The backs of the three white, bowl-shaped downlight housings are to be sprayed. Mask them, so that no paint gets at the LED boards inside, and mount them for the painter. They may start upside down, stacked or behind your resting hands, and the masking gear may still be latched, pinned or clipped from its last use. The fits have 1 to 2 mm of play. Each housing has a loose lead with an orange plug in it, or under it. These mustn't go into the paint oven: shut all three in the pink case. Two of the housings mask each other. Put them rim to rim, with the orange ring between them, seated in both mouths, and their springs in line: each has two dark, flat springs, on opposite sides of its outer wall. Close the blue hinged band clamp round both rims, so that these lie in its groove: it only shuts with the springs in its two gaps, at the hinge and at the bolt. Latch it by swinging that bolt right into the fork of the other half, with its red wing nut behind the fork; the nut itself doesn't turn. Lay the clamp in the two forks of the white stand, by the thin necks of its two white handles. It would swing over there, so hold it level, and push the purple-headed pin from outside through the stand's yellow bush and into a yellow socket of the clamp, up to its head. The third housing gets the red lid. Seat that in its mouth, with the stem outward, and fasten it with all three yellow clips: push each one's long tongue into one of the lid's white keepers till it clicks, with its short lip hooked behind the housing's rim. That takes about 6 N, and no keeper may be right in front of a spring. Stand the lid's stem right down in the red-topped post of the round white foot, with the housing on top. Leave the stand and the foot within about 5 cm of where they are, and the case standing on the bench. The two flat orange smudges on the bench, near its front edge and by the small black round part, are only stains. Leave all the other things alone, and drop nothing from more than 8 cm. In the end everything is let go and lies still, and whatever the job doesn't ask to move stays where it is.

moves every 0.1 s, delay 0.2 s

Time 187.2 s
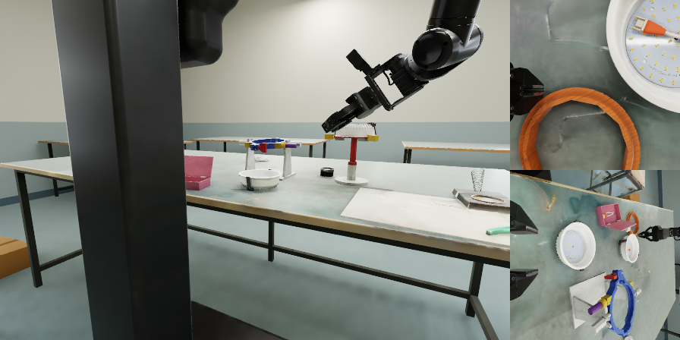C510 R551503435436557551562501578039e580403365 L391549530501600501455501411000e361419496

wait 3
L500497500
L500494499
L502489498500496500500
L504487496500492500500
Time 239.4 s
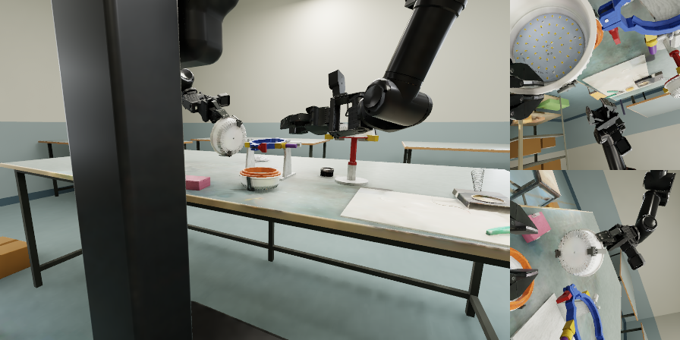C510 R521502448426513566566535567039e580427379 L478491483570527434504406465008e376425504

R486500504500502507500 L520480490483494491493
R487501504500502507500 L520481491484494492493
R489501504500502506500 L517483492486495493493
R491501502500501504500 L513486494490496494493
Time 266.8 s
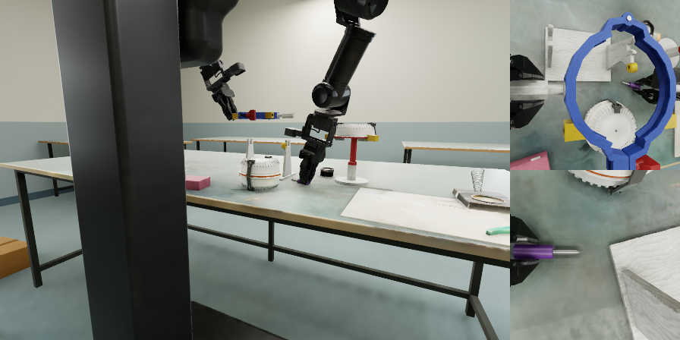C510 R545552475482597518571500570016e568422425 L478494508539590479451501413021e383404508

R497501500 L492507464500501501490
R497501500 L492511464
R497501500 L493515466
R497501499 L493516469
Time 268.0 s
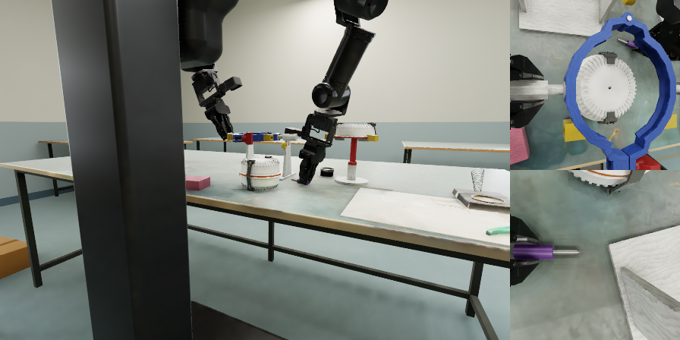C510 R545552476482597519571500570016e568422425 L477514482538590479450501413021e390415510

R498501499 L503511499
R498500499 L502506499
R498500499 L501505500
R498501499 L501506500
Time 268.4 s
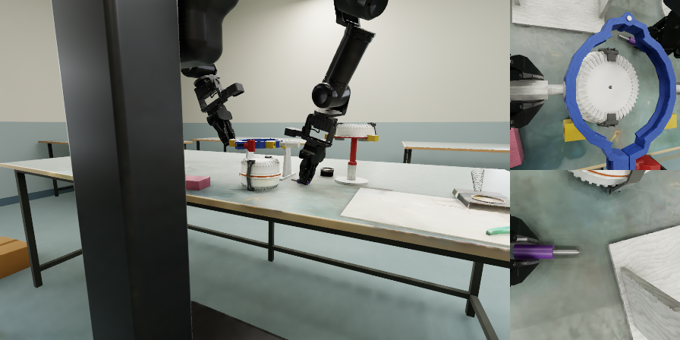C510 R545552476482597519571500571016e568422425 L478517481538590479450500413021e392417511

R498501499 L502506500
R498500499 L501506499
R498500499 L501505500
R498501499 L501505500
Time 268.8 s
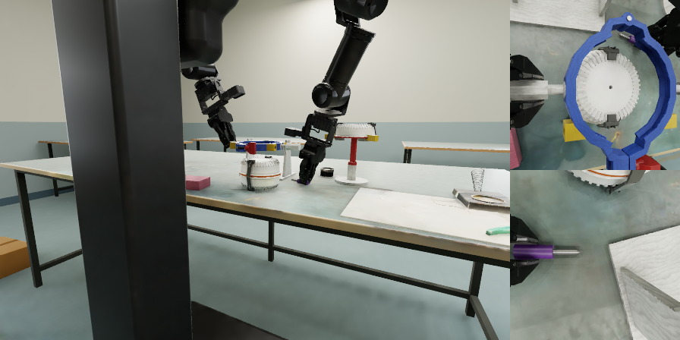C510 R545552476482597519571500571016e568422425 L479519481538590479450500413021e393419511

R498501499 L501504500
R498500499500500501514 L501503500
R498500499500500501510
R498501499500500500508
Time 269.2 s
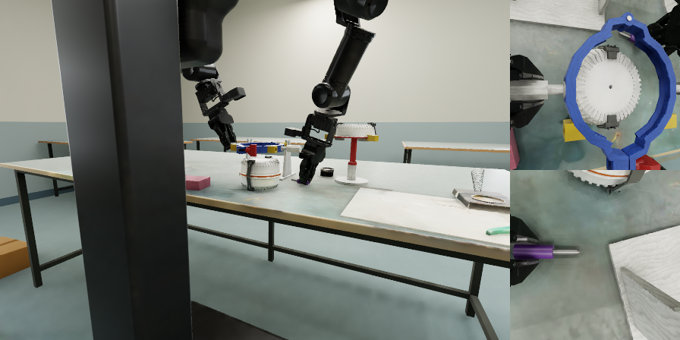C510 R545552476482597519571500570020e568422425 L480521481537590479450500413021e394419511

R498501499
R498500499
R498500500
hold
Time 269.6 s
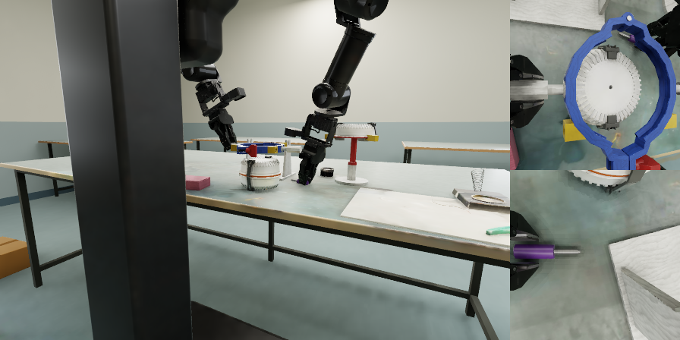C510 R545552476482597519571500571024e568422425 L480521481538590479450501413021e395419511

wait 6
R500494499
R500488499
R501470501500499500500
R502457501500498500500
R502445504500497499511
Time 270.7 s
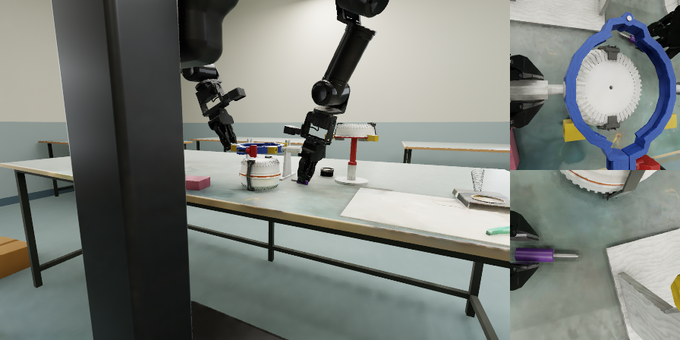C510 R544545475481597517570501571024e569415424 L480521481538590479450501413021e395420511

R503441503500496498511
R500439502500495498508
R499441499500495498500e507461478
R486452489501495499500e506470477
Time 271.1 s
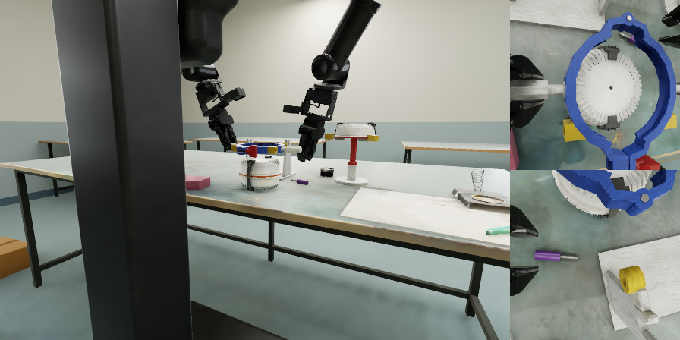C510 R544526474482597515566501575034e572402420 L480521481538590479450501413021e395420511

R474463480501496499500
R470477474500496499500
R473485476500496499500
R474489476500496500500
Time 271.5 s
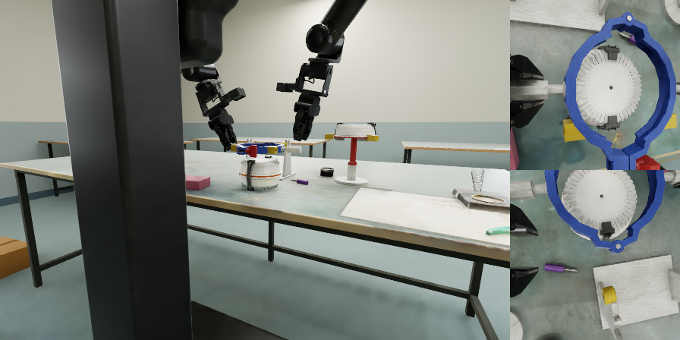C510 R536511467483598514562500579034e573391414 L480521481538590479450501413021e395420511

R482492485
R482494484500498500500
R478495479500498499500
R472495475499497499500
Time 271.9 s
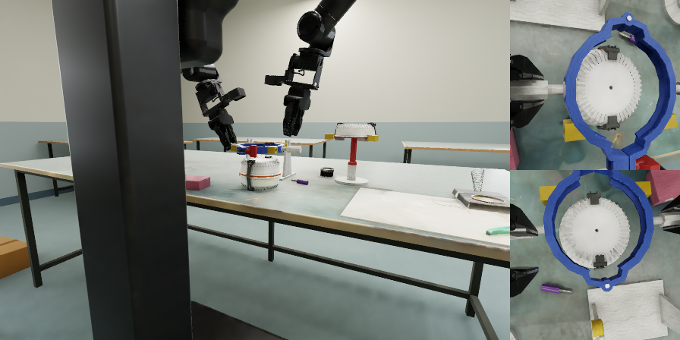C510 R526508458483598513559500581034e572388412 L480521481538590479450501413021e395420511

R481496483499497499500e500503501
R481498483500497500500e501505502
R476500479500497500500
R471501473499496500500
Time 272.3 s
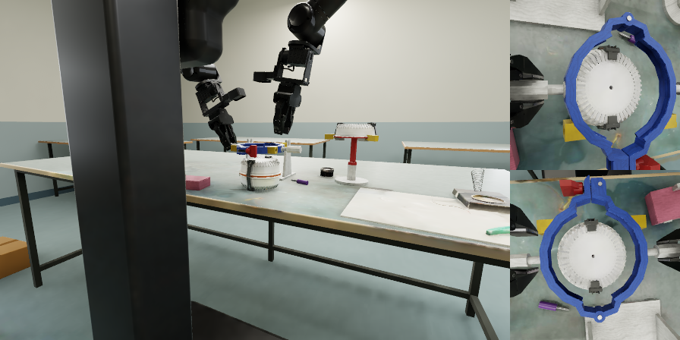C510 R518507450484598512556499583034e572389414 L480521481538590479450501413021e395420511

R480500482
R482502483499498500500
R483503484500498499500
R481503482
